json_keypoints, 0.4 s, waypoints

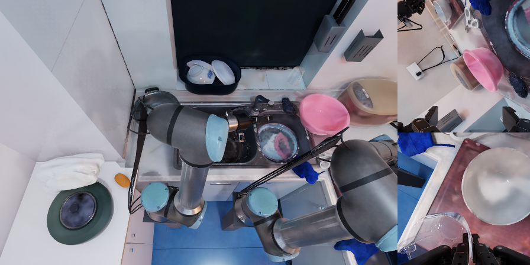R 79 -762 46, -3 8 -100, 50 -86 -8, 7. L 371 -260 204, 33 -92 -19, 50 35 -80, 88. Camera -168 42 1004, 48 1 -87, 4 -100 1
{"right": {"points": [82.6, -770.6, 165.3, 71.9, -749.9, 46.8, 85.5, -773.3, 44.6]}, "left": {"points": [331.1, -149.6, 226.6, 397.8, -241.8, 160.7, 344.4, -279.0, 246.4]}}

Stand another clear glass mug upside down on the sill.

{"right": {"points": [101.4, -761.1, 202.8, 84.8, -741.7, 85.1, 93.7, -759.5, 82.7]}, "left": {"points": [318.2, -147.9, 247.2, 397.7, -240.5, 198.1, 324.4, -277.7, 267.4]}}
